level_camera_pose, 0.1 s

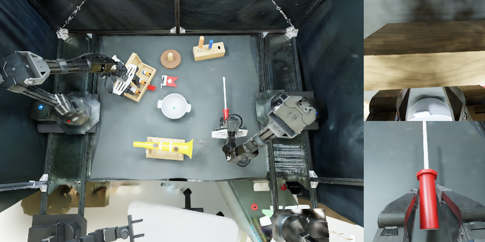R 212 1008 243, -1 41 91, 100 -5 3, 22. L -209 1015 368, 23 97 -11, 44 0 90, 32. Camera 1058, 1 98 21, 100 -1 0
R553752311499541591600495503022 L448754342523597489544500590032

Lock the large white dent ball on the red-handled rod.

R553748306497531595598483509000 L448756342523597489544500590032
